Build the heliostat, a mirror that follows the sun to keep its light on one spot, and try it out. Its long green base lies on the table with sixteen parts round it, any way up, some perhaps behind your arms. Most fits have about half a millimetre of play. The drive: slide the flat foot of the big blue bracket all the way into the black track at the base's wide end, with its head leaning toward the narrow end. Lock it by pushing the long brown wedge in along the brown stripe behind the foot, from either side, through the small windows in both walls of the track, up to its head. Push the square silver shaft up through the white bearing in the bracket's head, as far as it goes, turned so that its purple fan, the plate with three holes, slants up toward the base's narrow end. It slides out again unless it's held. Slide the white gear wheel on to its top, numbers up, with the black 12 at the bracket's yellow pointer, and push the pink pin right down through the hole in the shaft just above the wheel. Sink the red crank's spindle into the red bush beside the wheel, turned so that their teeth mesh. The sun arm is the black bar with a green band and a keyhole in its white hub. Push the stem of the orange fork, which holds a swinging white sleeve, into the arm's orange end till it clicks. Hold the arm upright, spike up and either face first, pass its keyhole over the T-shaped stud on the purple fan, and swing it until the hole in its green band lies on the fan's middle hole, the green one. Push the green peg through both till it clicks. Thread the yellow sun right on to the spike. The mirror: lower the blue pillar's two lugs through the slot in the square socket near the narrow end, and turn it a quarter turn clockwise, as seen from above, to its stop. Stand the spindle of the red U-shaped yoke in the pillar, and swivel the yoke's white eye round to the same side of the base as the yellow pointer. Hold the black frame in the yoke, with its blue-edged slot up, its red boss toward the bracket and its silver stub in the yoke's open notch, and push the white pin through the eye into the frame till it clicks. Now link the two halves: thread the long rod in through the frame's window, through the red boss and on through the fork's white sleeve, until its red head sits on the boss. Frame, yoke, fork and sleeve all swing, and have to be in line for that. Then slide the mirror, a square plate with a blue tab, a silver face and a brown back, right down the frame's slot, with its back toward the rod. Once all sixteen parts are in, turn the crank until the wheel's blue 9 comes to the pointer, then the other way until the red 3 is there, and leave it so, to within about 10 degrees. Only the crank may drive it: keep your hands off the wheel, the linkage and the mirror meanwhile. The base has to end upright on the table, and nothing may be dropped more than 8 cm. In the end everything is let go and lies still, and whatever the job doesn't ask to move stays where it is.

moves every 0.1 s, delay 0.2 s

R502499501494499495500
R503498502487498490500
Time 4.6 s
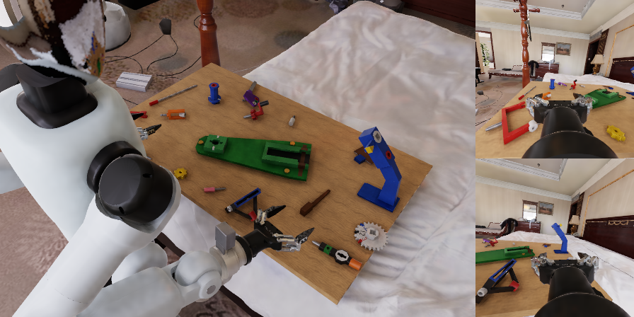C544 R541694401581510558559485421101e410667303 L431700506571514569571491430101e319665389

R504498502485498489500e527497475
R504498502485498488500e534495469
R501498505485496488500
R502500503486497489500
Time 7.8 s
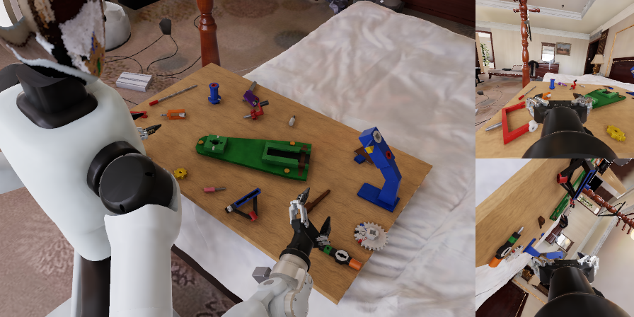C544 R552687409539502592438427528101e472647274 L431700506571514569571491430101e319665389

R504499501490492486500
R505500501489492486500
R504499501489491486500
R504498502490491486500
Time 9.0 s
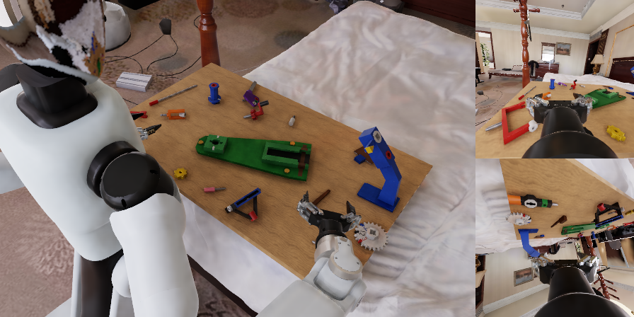C544 R556686411513529595402488517101e489634275 L431700506571514569571491430101e319665389

R506497502490492487500
R505497502490492486500
R504498502489492486500
R503497503489491486500
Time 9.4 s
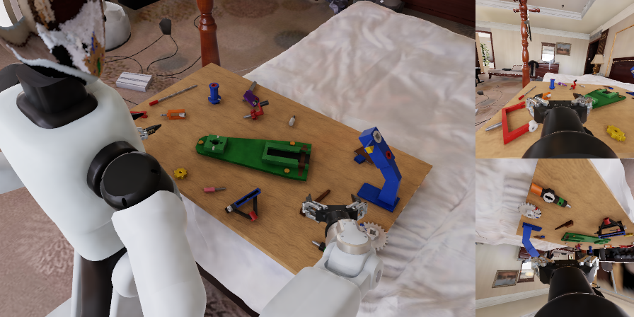C544 R559685411508544590401512503101e495631277 L431700506571514569571491430101e319665389

R502496503490491487500
R503496503490492487500
R501498503494495492500
R498498503499498498500
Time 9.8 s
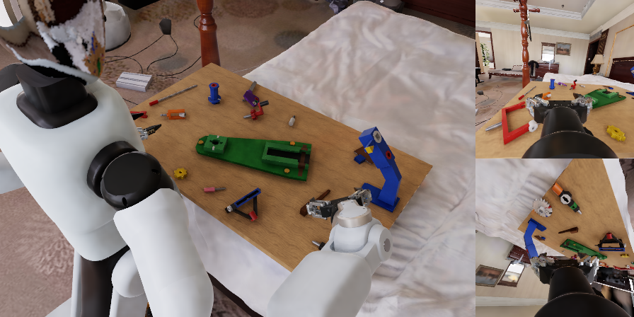C544 R561685412508556582406531488101e499629278 L431700506571514569571491430101e319665389

hold
hold
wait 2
R497503510499501501460
R496506520499502502460
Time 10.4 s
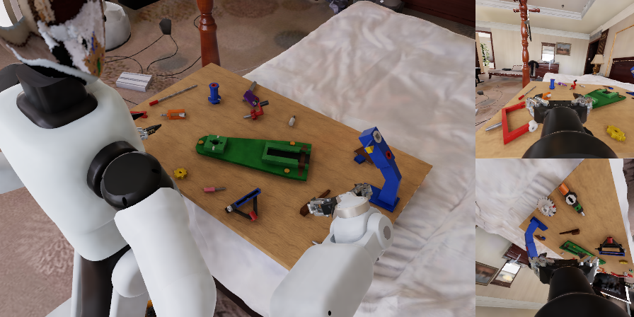C544 R560684413508557582407533486101e501628280 L431700506571514569571491430101e319665389

R493507530500503503460
R494508534500504503460
R492508531500503503470
R493508531499503503483
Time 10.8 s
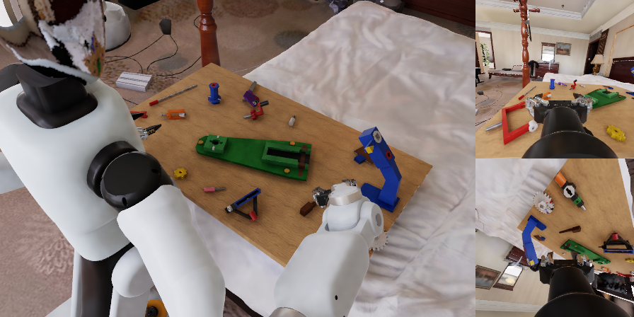C544 R559687423510558581405529491048e508626284 L431700506571514569571491430101e319665389

R494509533499503503495
R492508534500503502500
R493510532499504503500
R492511533499503503500
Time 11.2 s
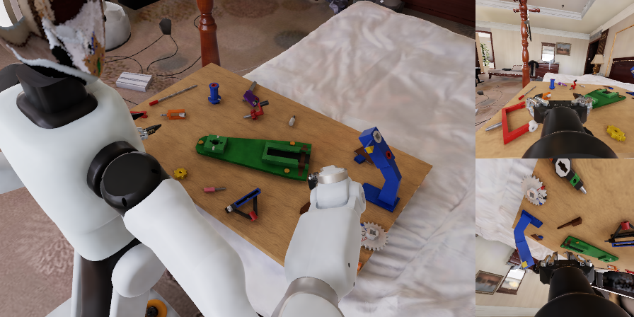C544 R557690437512558581403525497031e520621293 L431700506571514569571491430101e319665389

R494510533499503503500
R495511532499504503500
R495510533499504503500
R495510533499503503500
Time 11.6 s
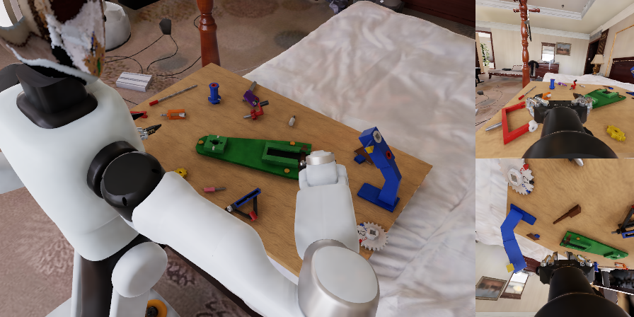C544 R555693451514559580402520502031e532616307 L431700506571514569571491430101e319665389

R496509533500504502500
R497509534500504502500
R495509534499503503500
R497508534500504503500
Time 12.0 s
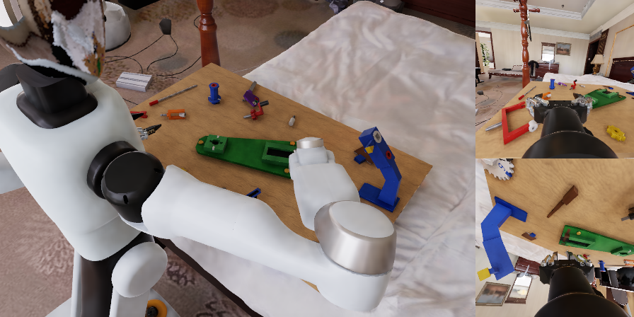C544 R552697464516560578402516508031e540613323 L431700506571514569571491430101e319665389

R497508535500504502500
R496509533499504502500
R497507535500504503500
R497508535500504503500
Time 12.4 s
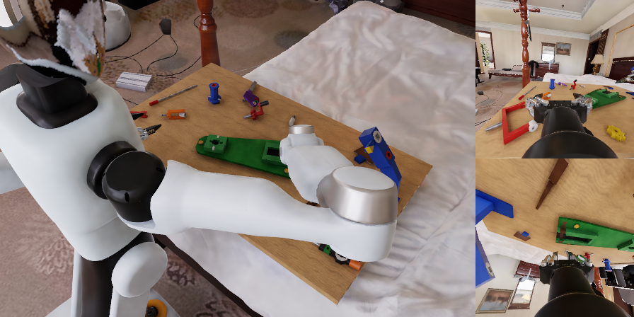C544 R550701478518561577402512513031e546613340 L431700506571514569571491430101e319665389

R498508534500505502500
R497507535500505502500
R496508535500504503500
R497507535500504503500
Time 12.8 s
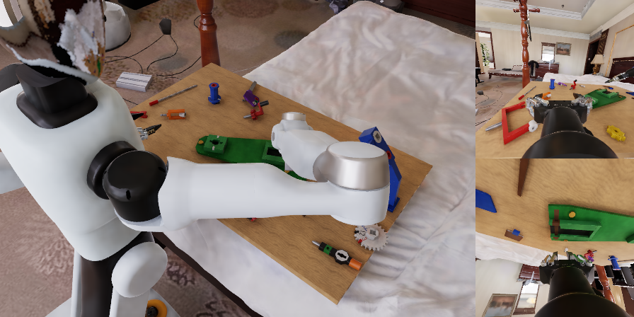C544 R548704492520562576402507520031e547615356 L431700506571514569571491430101e319665389

R499508534500505503500
R498507535500504502500
R498507531500504502500
R500504521500503501500
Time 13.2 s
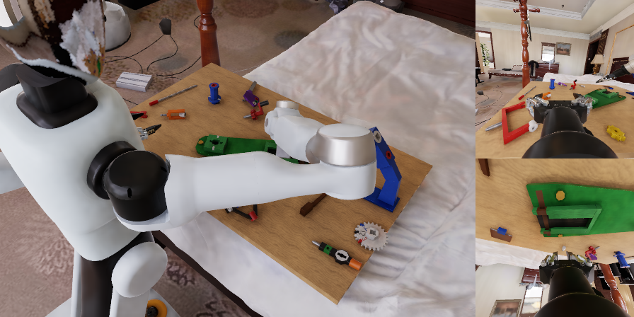C544 R546708506521564574403503525031e547618370 L431700506571514569571491430101e319665389

R502505516
R503506515500502501500
R502506515
R502504512
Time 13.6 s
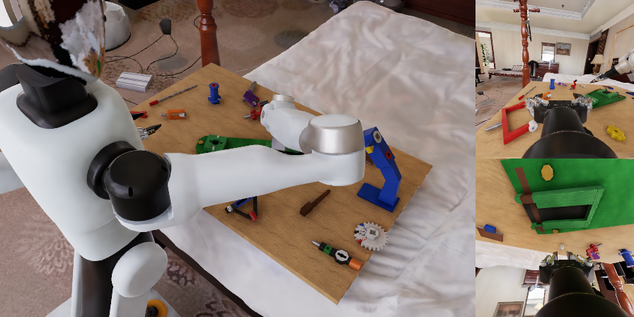C544 R545710514522564573404501528031e545620379 L431700506571514569571491430101e319665389

R502504510
R502504508500501501500
R502503508
R502502507
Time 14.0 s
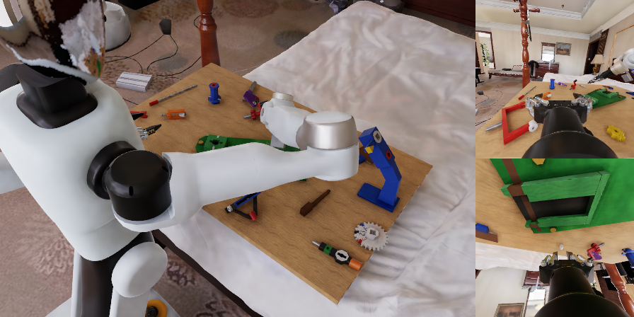C544 R545712518522564573404500528031e544622383 L431700506571514569571491430101e319665389

R501502507500501500500
R501502506e497496509
R501501504e498495507
R502500501
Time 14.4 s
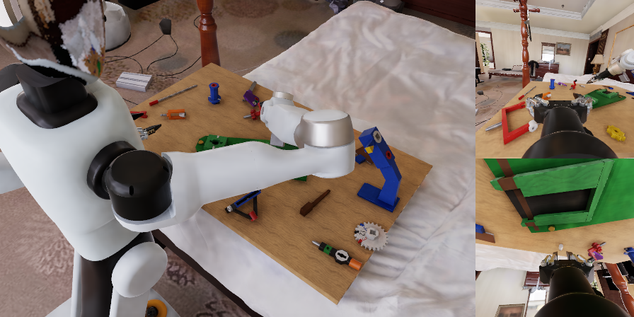C544 R545714520522564573404500529031e543622385 L431700506571514569571491430101e319665389

R502499500
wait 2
R504509508501501500500
R506516515
R505518513
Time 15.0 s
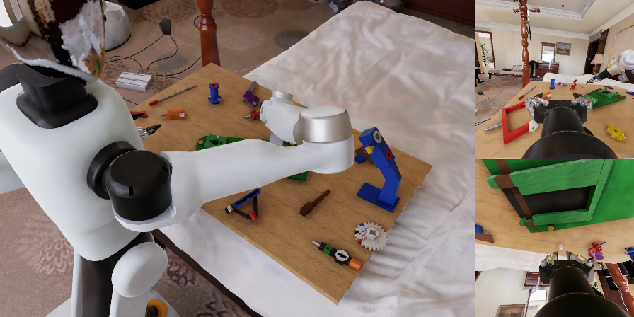C544 R546714522523564574405500530031e542623388 L431700506571514569571491430101e319665389

R507513511501501500500
R506511510
R504510509e494499513
R504507508e494496513
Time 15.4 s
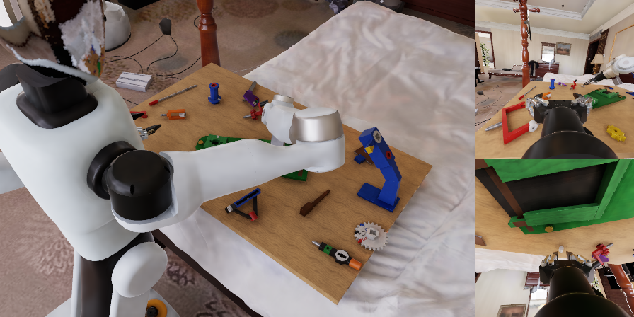C544 R548720527523563574405499531031e540626393 L431700506571514569571491430101e319665389

R505504506
R505504505
R502505505
R502506505
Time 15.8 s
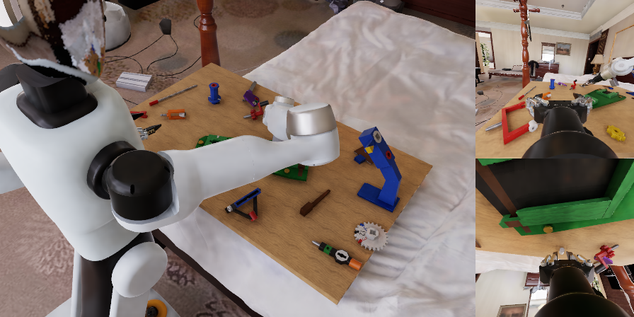C544 R549722530523563574405499530031e538627397 L431700506571514569571491430101e319665389

R502505505
R502504503
R501502500e498497504
Re499496503
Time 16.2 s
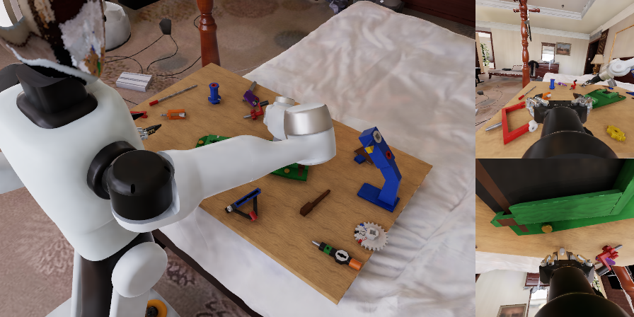C544 R550724531523563574405499531031e537628399 L431700506571514569571491430101e319665389

hold
hold
hold
hold
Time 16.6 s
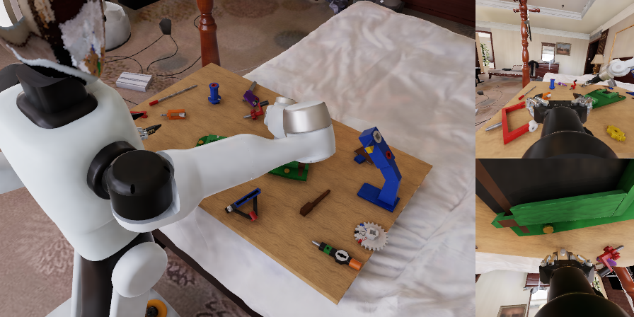C544 R550724531523563574405499531031e537627399 L431700506571514569571491430101e319665389

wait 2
R499500500500500500470
R500500500500500500470
R500500500500500500481
R501500500500500500485
R501500500500500500485
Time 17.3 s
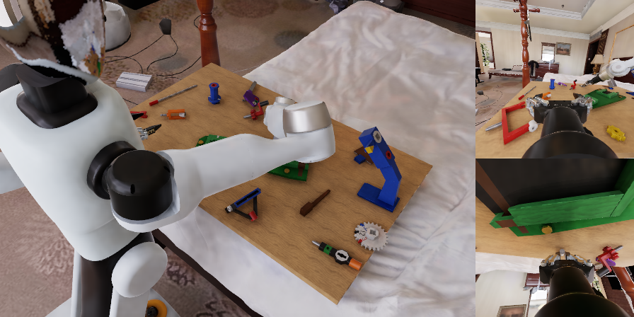C544 R549725531523563574405499531016e537626399 L431700506571514569571491430101e319665389

R501500500500500500485
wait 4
R500489500
R500479500
R491466496
R482460492500499500490
R470468490500497500490
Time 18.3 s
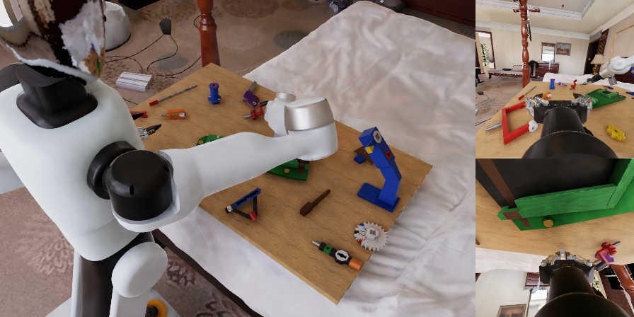C544 R550717530524563574405500531016e538622397 L431700506571514569571491430101e319665389

R467479489
R465488488499497500490
R464488491499497500490
R464489492
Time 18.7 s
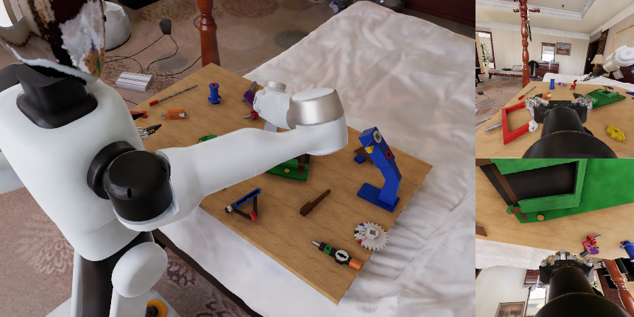C544 R538708526522564574404500528016e540615394 L431700506571514569571491430101e319665389

R463491493499497500490
R461494495499497500490e496490507
R461494498500497500490
R461496497500497500490
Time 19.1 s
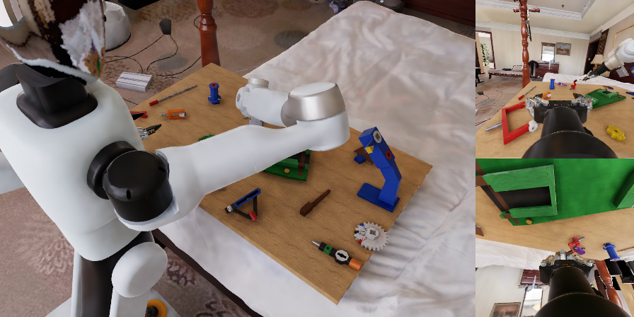C544 R525704523521564574404501526016e539612394 L431700506571514569571491430101e319665389

R463498498500498501490
R460498502500497501490
R461499503
R462502504500498500490
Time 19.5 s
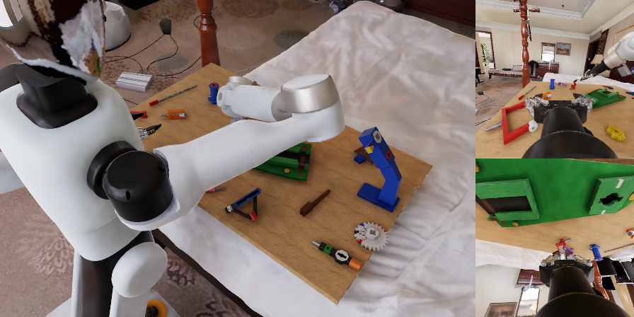C544 R510703523518565574403501523016e536611399 L431700506571514569571491430101e319665389

R461504505500497500490
R462504505
R464506508501498501490e491519516
R464508512e490524517
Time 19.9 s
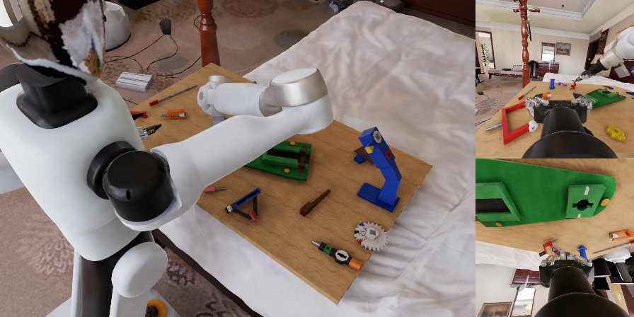C544 R496704525517565575402501520016e532613406 L431700506571514569571491430101e319665389

R468511512
R470512515501499501490
R473514516502499501490
R477515515
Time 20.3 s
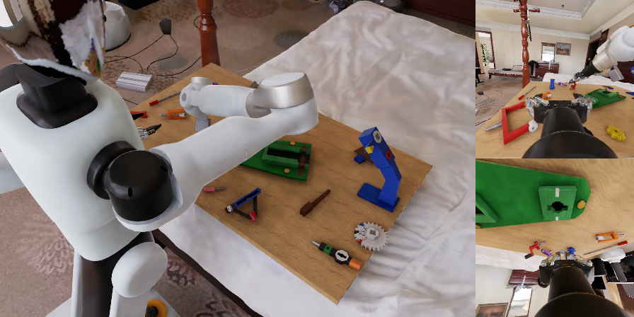C544 R482708530514564576402500518016e527620413 L431700506571514569571491430101e319665389

R485510510e491520508
R494512506e496520502
R496515503500500500490
R496516503
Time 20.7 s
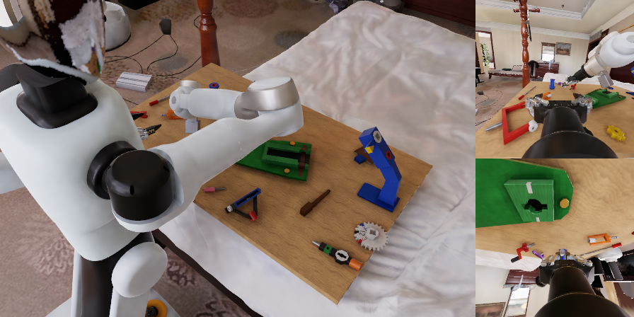C544 R475712535514563577402499518016e522627418 L431700506571514569571491430101e319665389

R496513503
R498510502
R498508501
R498508501
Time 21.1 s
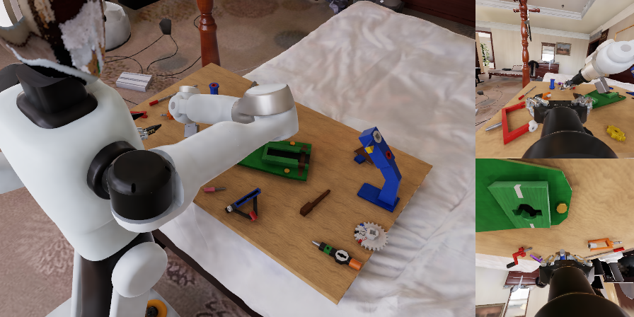C544 R474718536514563576402500518016e520631420 L431700506571514569571491430101e319665389

R497508501
R497507502
R498506502
R499503501
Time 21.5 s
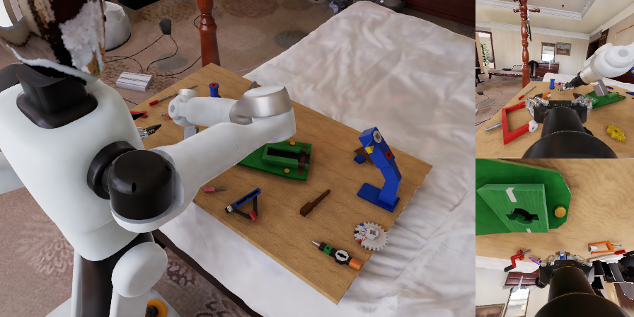C544 R473721536514563576402500518016e519632420 L431700506571514569571491430101e319665389

hold
hold
hold
R499503499500499501490
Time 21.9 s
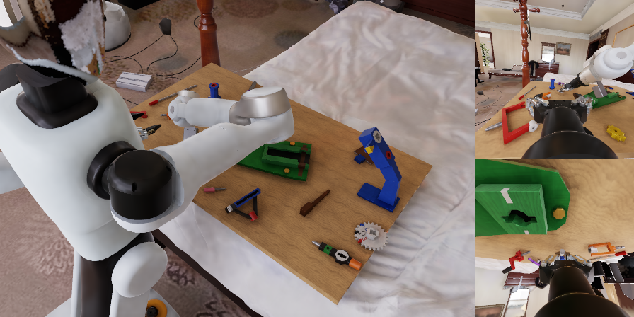C544 R473721537514563576402500518016e519633421 L431700506571514569571491430101e319665389

R498506498499499502490
R500507498
R501507499
R501508499
R500507499
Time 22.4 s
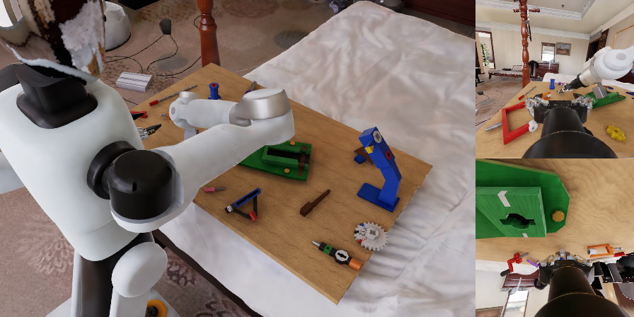C544 R472723536512564576401498517016e519634420 L431700506571514569571491430101e319665389

R500504499
R500500500
hold
hold
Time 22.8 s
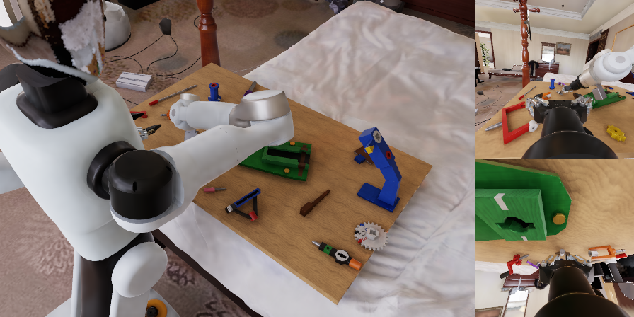C544 R473724537512563576401498517016e519635420 L431700506571514569571491430101e319665389

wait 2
R500501500500500500514
R500501500500500500514
R500500500500500500511
hold
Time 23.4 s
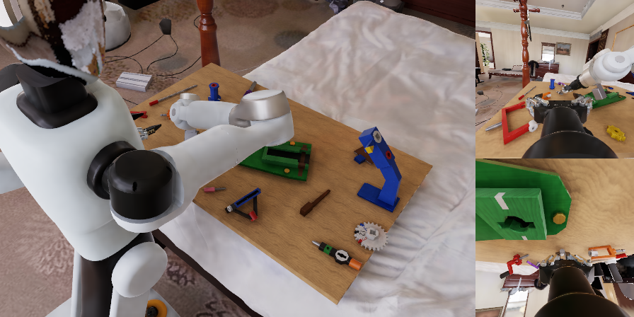C544 R473724537512564576401498517025e519635420 L431700506571514569571491430101e319665389

hold
hold
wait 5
R498493491500500500526
R497486483500500500526
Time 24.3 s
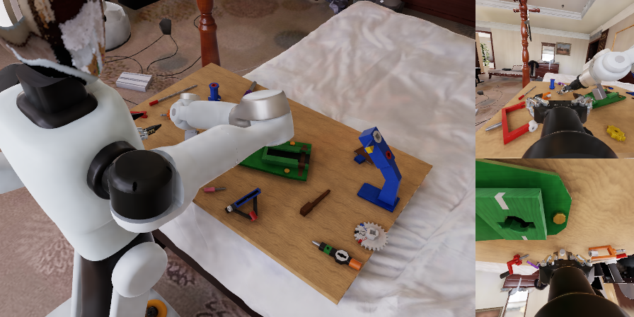C544 R473724537512564576401498517028e520634420 L431700506571514569571491430101e319665389

R505482476501500499518
R514482473501500498500
R516486474
R519489477500500497500
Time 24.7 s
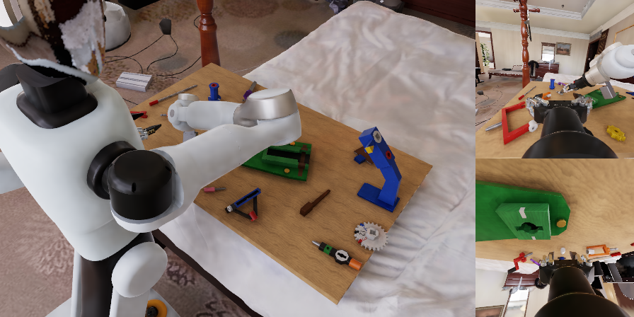C544 R475719528513563576401500517053e524630416 L431700506571514569571491430101e319665389

R524491477500500496500
R527491476500501496500
R517494486
R516495487500500498500
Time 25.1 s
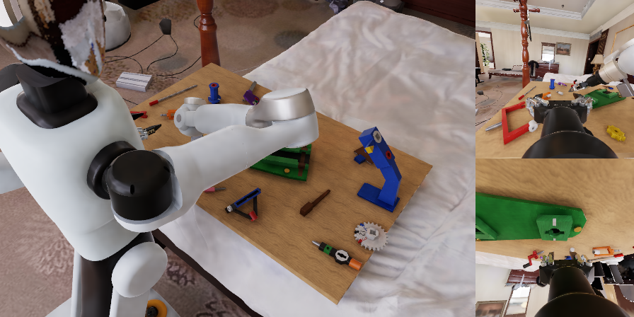C544 R484715518516563576402504518053e531625408 L431700506571514569571491430101e319665389

R524493482500500497500
R531493477500501496500
R516496486
R516496486500500497500
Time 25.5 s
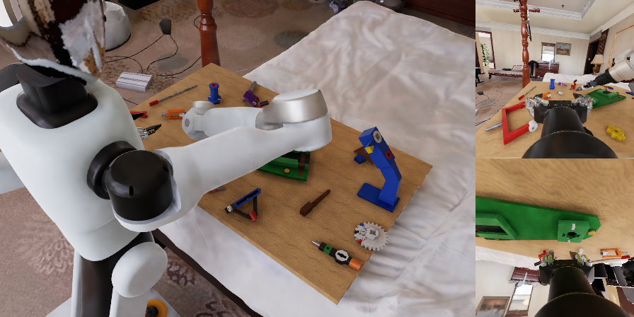C544 R493713511519562576402508518053e536622401 L431700506571514569571491430101e319665389

R524493482501500496500
R531493478500501496500
R517496486
R516495487500500497500
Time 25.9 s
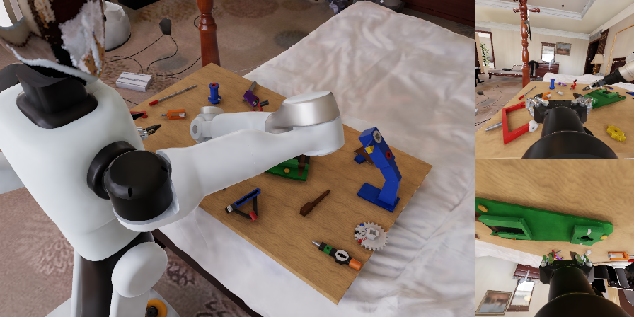C544 R500711505522561576402512518053e539618395 L431700506571514569571491430101e319665389

R523494482500500496500
R530494477500501496500
R518495486
R517496486500501497500
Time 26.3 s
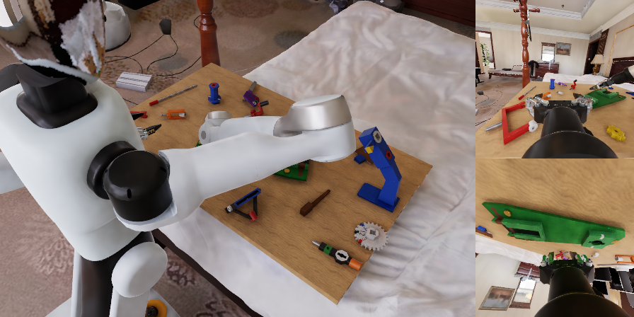C544 R510709497526560576403517519053e543614386 L431700506571514569571491430101e319665389

R523494482500501496500
R530494477499501495500
R518495487500500497500
R517495487500501497500
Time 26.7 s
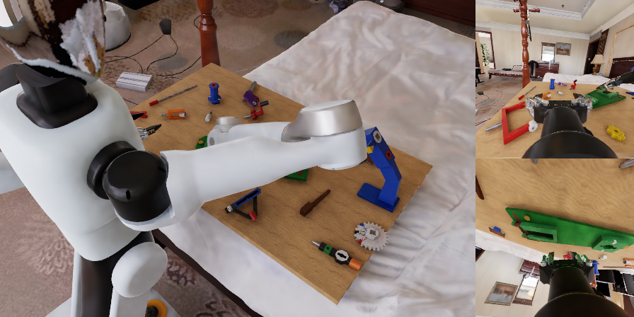C544 R519707490530559575405522520053e545611378 L431700506571514569571491430101e319665389

R523493482500501496500
R530492478499502495500
R518496486499501497500
R517495487500500497500
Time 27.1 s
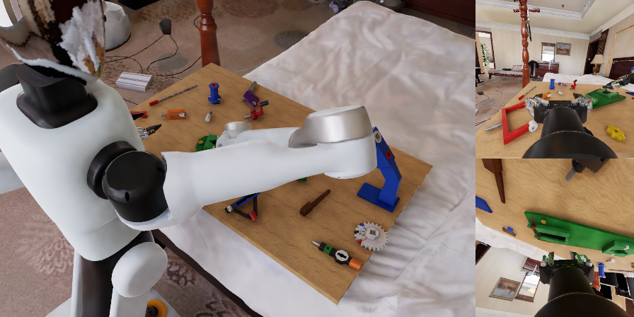C544 R528705484534558574406527521053e546608370 L431700506571514569571491430101e319665389

R524494482500501496500
R531493477500502495500
R517495487500501497500
R518496486499501497500
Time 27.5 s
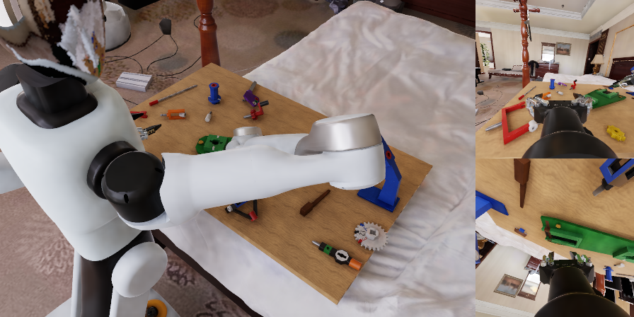C544 R537703477538556574408533522053e546606361 L431700506571514569571491430101e319665389

R524493482499501495500
R531492478500503494500
R517495487500502497500
R517496487499501497500
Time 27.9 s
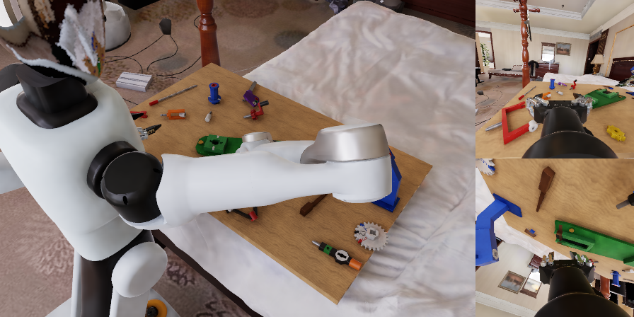C544 R546701470542554573411538524053e546604353 L431700506571514569571491430101e319665389

R524493483499501495500
R531492477499503495500
R518495486500502497500
R518494487500501497500
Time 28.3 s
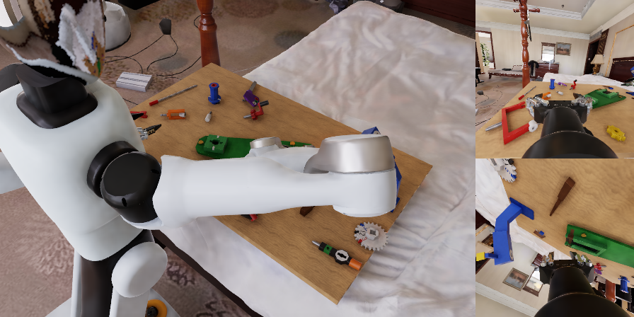C544 R555699463547552571414544525054e545602345 L431700506571514569571491430101e319665389

R524493483500502495500
R532492478499503494500
R520495487499502497500
R521494487500502497500
